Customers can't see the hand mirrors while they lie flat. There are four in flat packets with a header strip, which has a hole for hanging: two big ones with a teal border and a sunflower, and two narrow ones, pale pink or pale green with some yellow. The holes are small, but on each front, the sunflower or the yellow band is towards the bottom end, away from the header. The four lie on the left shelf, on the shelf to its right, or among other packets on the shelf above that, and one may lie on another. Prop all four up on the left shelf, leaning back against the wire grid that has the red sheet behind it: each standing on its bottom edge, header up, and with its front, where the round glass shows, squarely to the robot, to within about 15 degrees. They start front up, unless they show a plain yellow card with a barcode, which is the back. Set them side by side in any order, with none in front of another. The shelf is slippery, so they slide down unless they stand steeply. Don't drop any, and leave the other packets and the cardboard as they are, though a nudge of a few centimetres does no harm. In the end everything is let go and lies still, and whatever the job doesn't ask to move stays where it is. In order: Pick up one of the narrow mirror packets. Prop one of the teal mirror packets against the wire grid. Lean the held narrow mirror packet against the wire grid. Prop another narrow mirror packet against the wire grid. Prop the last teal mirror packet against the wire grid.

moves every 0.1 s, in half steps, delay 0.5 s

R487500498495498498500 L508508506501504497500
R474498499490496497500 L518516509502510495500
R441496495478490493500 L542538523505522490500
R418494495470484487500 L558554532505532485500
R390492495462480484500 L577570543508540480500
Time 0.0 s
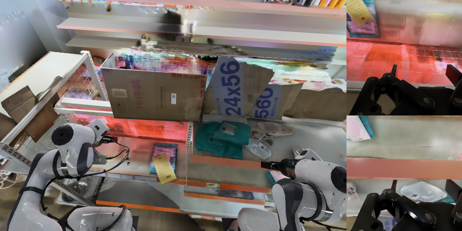C549 R625685335503586551400501505087e593677196 L419686365502588548400502500088e426645215

R381490493458480483500 L580574546509544478500
R378490490455480482500 L584576546508546476500
R378488492455480482500 L585576548508546476500
R380492490459480481500 L583574549509544478500
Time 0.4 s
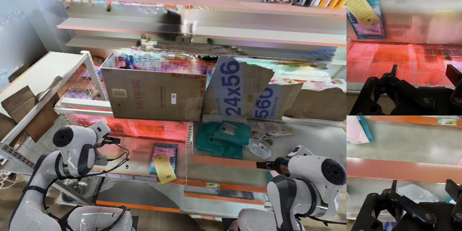C549 R617685334505590543400506499087e595671197 L425691367511586549401506512088e421644217

R381496489463480479500 L583574547509542478500
R383506486475480473500 L581574548510540480500
R386514485483478470500 L579572548510536481500
R393528479496476465500 L577574549510530486500
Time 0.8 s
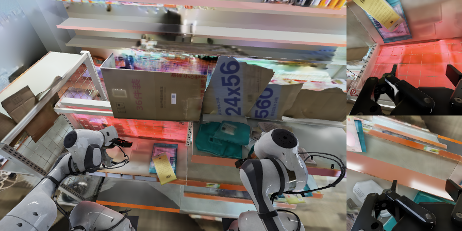C549 R593684333513598515403516480087e600650208 L442707376539580545412519543088e403639231

R396534477504478463500 L574576546509526488500
R403546479514476461500 L574578546510522492494
R405552483519474464500 L578578547510518492494
R416562491521472469500 L577578545511512494492
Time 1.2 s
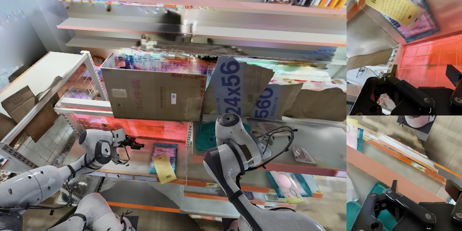C549 R566686329532595496414527458087e597633226 L461724385565569533435527571088e383637263

R422568496523470475500 L573580544509510497500
R432578505526470482492 L570578543510508499494
R439586509528468488492 L570576543510506499500
R447592512529466492489 L560564536510504499494
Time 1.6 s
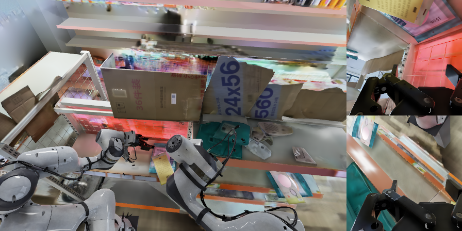C549 R545695324556582511434552447087e590630232 L477740394574562526450526582082e375645294

R448594516530464494495 L549554529508504499500
R448594514530464496490 L527532522
R448594516528466496495 L516520516
R448592516528466496491 L506508506
